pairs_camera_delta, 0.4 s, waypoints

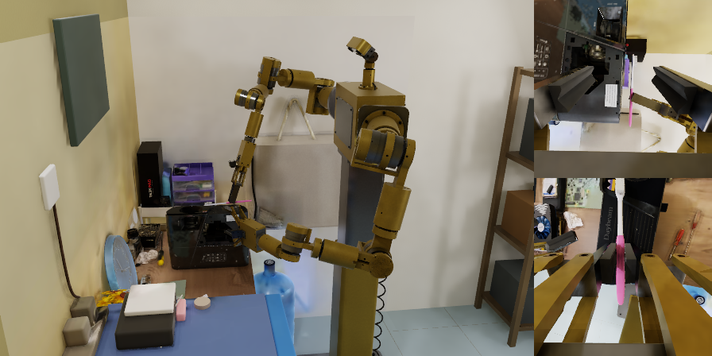R -131 79 1851, -29 96 7, -24 -14 96, 11. L -147 148 1741, -57 -22 79, -5 -95 -30, 75. Camera 972, 0 -94 -34

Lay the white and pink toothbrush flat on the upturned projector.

R: position x=-1 y=+5 z=+2 rotation rx=+0.0 ry=+0.0 rz=+0.1 grip=-7 | L: position x=+0 y=+0 z=+0 rotation rx=+0.1 ry=+0.0 rz=+0.0 grip=+1
